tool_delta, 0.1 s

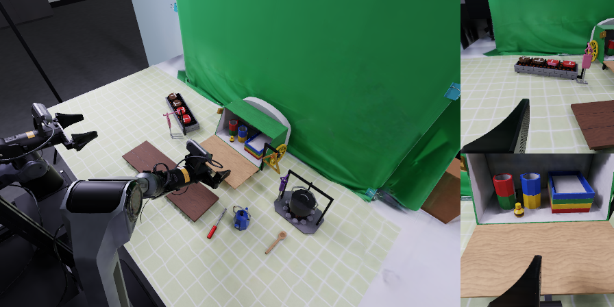R -37 613 489, 68 40 62, 67 1 -74, 81. L -461 531 583, 71 19 67, 68 3 -73, 100. Camera 698, 0 75 66, 100 0 0

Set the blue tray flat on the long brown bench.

R529513526501500498506 L500500500
